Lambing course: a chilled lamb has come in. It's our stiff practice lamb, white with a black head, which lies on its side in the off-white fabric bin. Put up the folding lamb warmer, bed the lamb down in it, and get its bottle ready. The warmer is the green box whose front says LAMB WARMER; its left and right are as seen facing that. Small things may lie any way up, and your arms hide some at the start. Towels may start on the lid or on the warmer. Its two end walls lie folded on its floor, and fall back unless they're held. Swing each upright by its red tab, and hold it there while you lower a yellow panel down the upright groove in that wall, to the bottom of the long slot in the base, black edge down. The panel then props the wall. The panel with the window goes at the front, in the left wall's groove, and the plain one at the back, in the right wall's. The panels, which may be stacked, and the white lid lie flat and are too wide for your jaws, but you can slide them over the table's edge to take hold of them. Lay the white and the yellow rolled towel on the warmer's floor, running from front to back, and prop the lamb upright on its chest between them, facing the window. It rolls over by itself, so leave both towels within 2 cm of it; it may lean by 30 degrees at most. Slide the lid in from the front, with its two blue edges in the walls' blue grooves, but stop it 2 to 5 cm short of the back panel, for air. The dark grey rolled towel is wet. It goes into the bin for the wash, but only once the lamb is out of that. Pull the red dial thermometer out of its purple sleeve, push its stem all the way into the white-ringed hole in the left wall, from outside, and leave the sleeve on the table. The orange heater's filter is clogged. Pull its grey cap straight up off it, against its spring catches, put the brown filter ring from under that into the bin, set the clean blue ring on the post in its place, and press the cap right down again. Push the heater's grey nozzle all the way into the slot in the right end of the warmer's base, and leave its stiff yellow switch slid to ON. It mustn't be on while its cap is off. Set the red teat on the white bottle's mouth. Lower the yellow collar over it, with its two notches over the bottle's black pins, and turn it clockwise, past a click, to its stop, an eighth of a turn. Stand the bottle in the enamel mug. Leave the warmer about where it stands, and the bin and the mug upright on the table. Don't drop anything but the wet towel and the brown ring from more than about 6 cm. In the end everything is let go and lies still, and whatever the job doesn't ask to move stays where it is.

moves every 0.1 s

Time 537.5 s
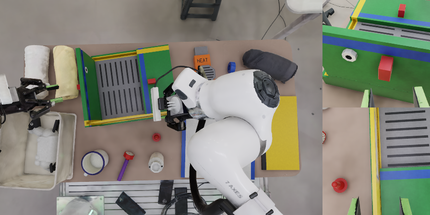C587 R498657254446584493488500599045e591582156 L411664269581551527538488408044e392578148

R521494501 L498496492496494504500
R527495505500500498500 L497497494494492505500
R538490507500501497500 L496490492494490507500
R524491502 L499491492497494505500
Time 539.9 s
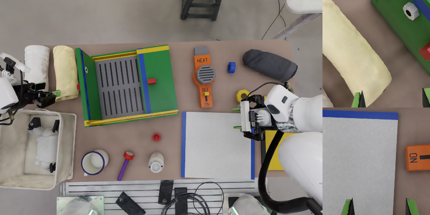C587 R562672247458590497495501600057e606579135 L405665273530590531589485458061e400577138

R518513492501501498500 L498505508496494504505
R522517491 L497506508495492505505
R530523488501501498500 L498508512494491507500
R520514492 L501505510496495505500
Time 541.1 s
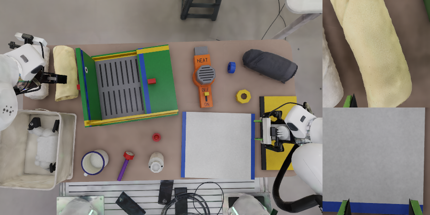C587 R589692236463593499498501600064e609579129 L402673284502599515599499490076e397580158

R516512493501500499506 L499503508496495504505
R518513493501500498506 L500503506496494504505
R521516491 L501505509496494505500
R516511494500501498500 L502505509497495503500
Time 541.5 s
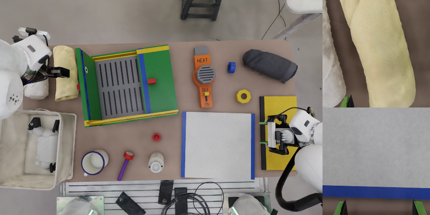C587 R596698233465594499499500600070e610579128 L402675287496599509600505498081e396583164

R512507496 L500502504497496502500
R509507497 L500500503498498502500
R505504499 L501502505498497503505
R502502501 L501505506497495503505
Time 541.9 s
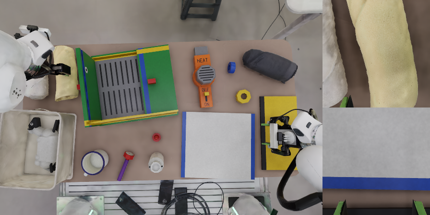C587 R599699232466594499500501600070e610579128 L401676288492600505600508503084e396584168

L501504507496495503500
L500503507497496503500
L500503506497496504500
L501503506497496503500
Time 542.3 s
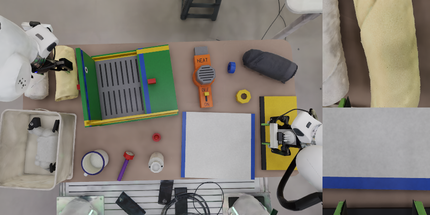C587 R599699232466594499500501600070e610579128 L400678290487599499599513510086e396587174

L502502505498498502500
L501500502
L501498499
L502498499
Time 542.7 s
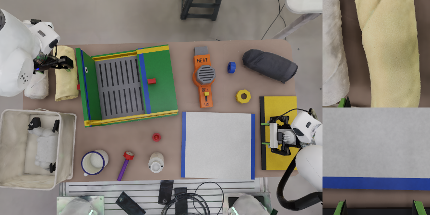C587 R599700232466594499500501600070e610579129 L400678291486599498598514511086e396589176

L502500499
L502500499
hold
hold
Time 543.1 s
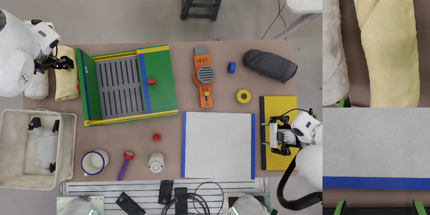C587 R599700232466594499500501600070e610579129 L401678291486599498598515510086e396589176

hold
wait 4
R500514499 L499515499500498500500
R500528499 L497530498500497500500
R499525500 L498528499
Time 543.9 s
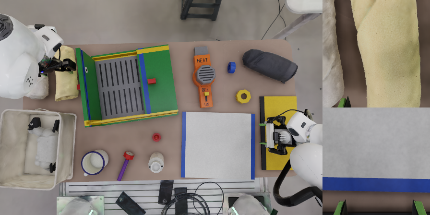C587 R600707232467594499499501600070e609579133 L400685290486599498598514513086e396589177

R498516502501500501500 L497525500501498500500
R498511501 L497523500
R500514499 L496532499
R499512500 L496534501
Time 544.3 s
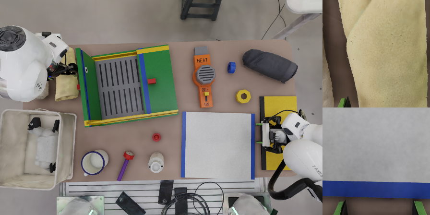C587 R600712232466594499499500600070e609579138 L399697290486599498598514514086e395591179

R504503501 L495529501
R510500500 L495527500
R515500500501499500500 L498517501500499500460
R514500500 L500505502500499500460
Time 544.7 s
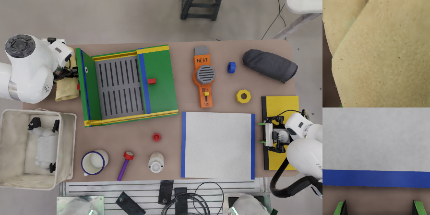C587 R603712232466594500499499600070e609579139 L398706290487599498598514515079e394593182

R514500500 L500496501500500501460
R515500500 L500499499500500501460
R515500499499499500500 L500500500500500500460
R515501499 L500499501500500500460
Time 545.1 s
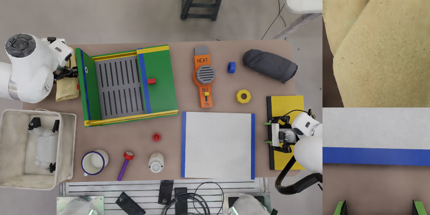C587 R609712232466594500498499600070e610579140 L398705290486599498598514515073e394593182

R514501500 L500499501500500500460
R515501500
R509500499 L500485500
R504500499 L500472500
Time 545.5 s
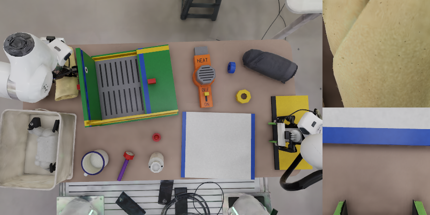C587 R613712232466594500498500600070e610579140 L398702290486599498598514515073e395592181

L500469499
R498476499 L501469498
R496452499 L501468500
R496458498 L501475500
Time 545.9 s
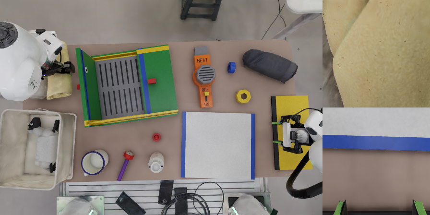C587 R612701233466594500497499600070e611579134 L397688290486599498598514515073e395590177

R499487496 L501489499
R500510499 L501506500
R499504502 L501505502
R499495500
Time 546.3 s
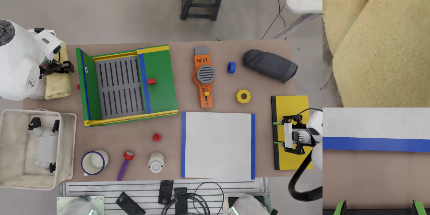C587 R612700233466594499497500600070e611579132 L398688290486599498598514515073e395589177

R500498498 L500498500
hold
hold
hold
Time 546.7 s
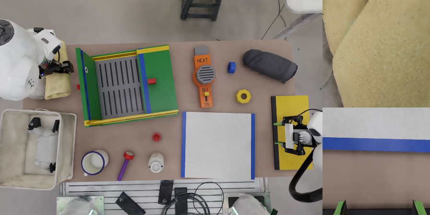C587 R612700232466594499498500600070e611579132 L398688290486599498598514515073e396589176

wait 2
R508497504498502503500 L502485500
R515494508495505506500 L504470499
R520491511493507509500 L505459497
R512494508496504506500 L504474497
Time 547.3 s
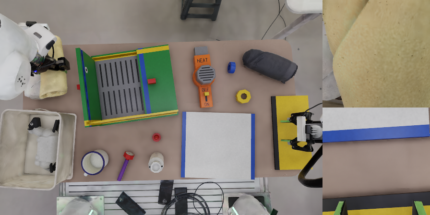C587 R618698235459591496505507600070e612579139 L399676290486599498598514515073e396587174

R511494507497504505500 L504479499
R512493506495506506500 L504475499
R519491510494507508500 L505461498
R513495508496504506500 L504472497
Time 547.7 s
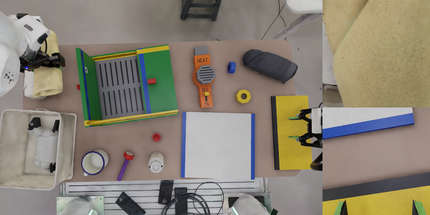C587 R624696238451587494512514598070e612580147 L401665289486599498598514515073e397586172

R511495507496504506500 L509480497
R513492507495507507500 L514479497
R520490511494508508500 L518466495
R512494508496504506500 L511475495
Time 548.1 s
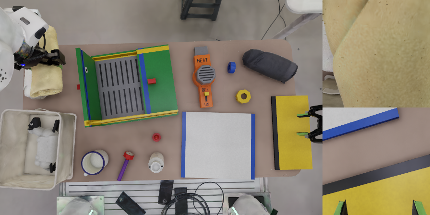C587 R630694241443582492520522595070e613582156 L407654288486599498598514515073e399586171

R510495507496504506500 L516488495
R513493508496506507500 L525495494
R520490509495507508500 L535488492
R512494507496504505500 L521488493
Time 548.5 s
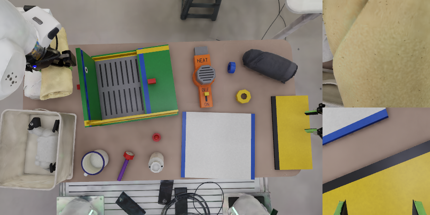C587 R636691244436576492525531592070e615585165 L417650285486599498598514515073e401586170

R509495506496504505500 L518495494
R511494506495506507500 L524501493
R518492507495508509500 L538500490
R512495506497505506500 L524499493
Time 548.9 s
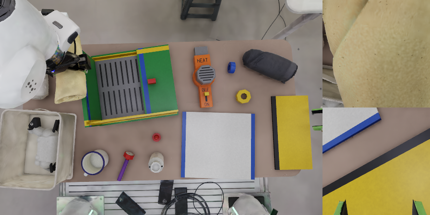C587 R642690246429570493530540587070e618589173 L429650283486599498598514515073e403586170

R508495504497504505500 L518499495
R509494503495506506500 L523499494
R516495503494507509500 L538500490
R511497503497504506500 L525499493
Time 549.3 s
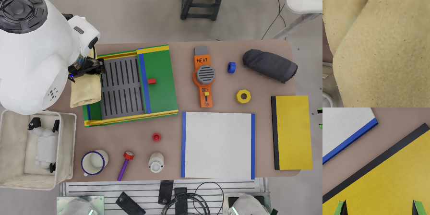C587 R647689247423563494534548581070e621593178 L440650280486599498598514515073e406586170

R508497502497505506500 L518504496
R508496501495507507500 L522509495
R514497498494508509500 L533512492
R514499498494508509500 L520521495
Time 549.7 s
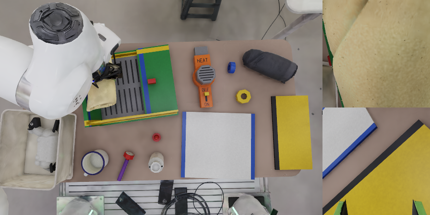C587 R651688247417555497536558573070e626597182 L451654277486599498598514515073e408587171

R510498498494508509500 L502530500
R509498496495507508500 L497533502
R511500493495508508495 L501533500
R509501493494508509495 L501530499
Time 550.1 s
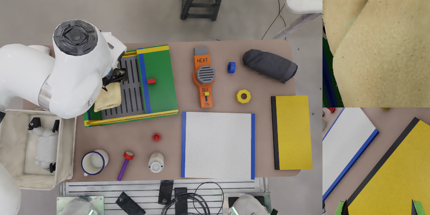C587 R655688244411546503537569562067e631601185 L451667277486599498598514515073e408587172

R508501493495507508500 L499529500
R508503490495507508500 L499531501
R506503488494509508500 L500531501
R505503488495508508500 L499529500
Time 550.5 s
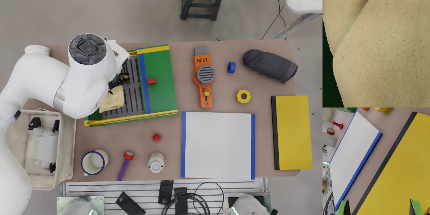C587 R658690239407536509536578551065e636604185 L451681277486599497598514515073e408588174

R505505486495508508500 L499530501
R503506484494508509500 L499531501
R503506484495508508500 L499529500
R504508479494509509494 L500521500
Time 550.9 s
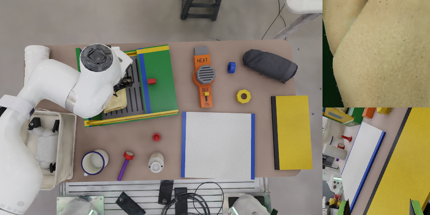C587 R660694232405527517531586539064e640606184 L451693277486599497598514515073e409590177

R503510476492511511494 L499511501
R503514471492513512493 L499504501
R505514469493513512500 L499503501
R503511472492511511500
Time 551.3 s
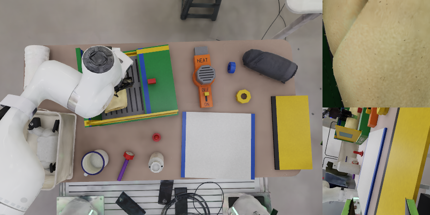C587 R662699220406515530522595522057e646609183 L451695277486599498598514515073e409591177

R503512472492512512500
R503512474493511511500
R503509477494510509500
R503506484495507507500
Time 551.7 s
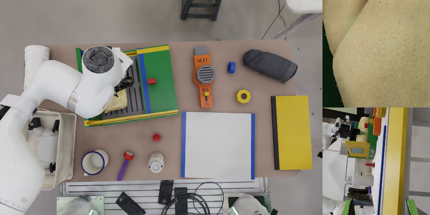C587 R663704209410506543510599508057e651613181 L450695277486599498598514515073e409591177

R501502493498504504500
R501503494499503503493
R501503493498504503493
R501503491498504504495
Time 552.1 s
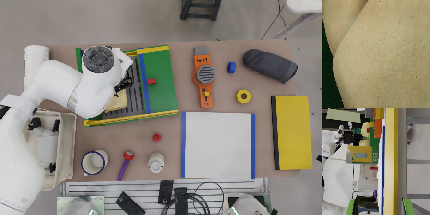C587 R663706205412503547506600503049e653614180 L450695277486599498598514515073e409591177

R502502492499504503500
R501502495499503503500
R501502496499503503500
R501502495499503503500
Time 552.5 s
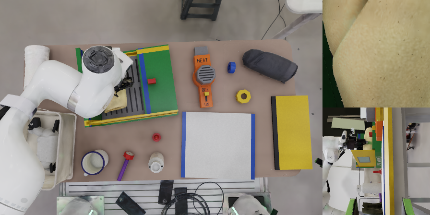C587 R664708202414501550502600500050e655615179 L450695277486599498598514515072e409590177

R502502495499503502500
R501500497
hold
hold
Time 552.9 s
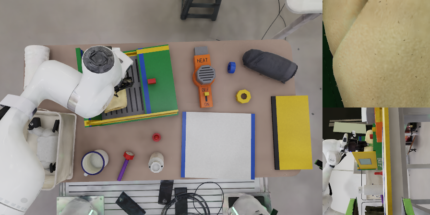C587 R664708201415501552501600499050e656616179 L450695277486599498598514515072e409590177

R500499502
R500499502
hold
hold
hold
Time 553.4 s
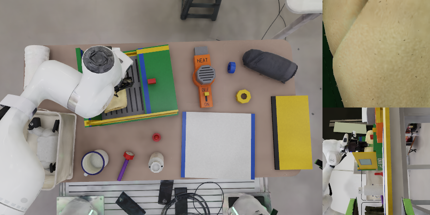C587 R664708201415501552501600500050e655616179 L450695277486599498598514515072e409590177

R490505505 L500500500500501500514
R480512511 L500500500500501500509
R474512514 L501500499500500500509
R476505515
